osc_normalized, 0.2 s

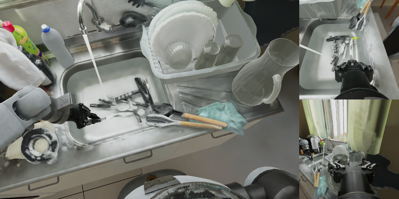R 304 -578 453, 83 48 -27, 51 -86 2, 102. L 386 151 129, -1 -47 -88, -100 1 0, 11. Camera 89 24 977, 36 -10 -93, -27 -96 0

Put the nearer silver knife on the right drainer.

[0.000, 0.000, 0.000, 0.000, 0.000, 0.000, -1.00, 0.006, -0.144, 0.203, -0.025, 0.007, -0.006, 1.00]
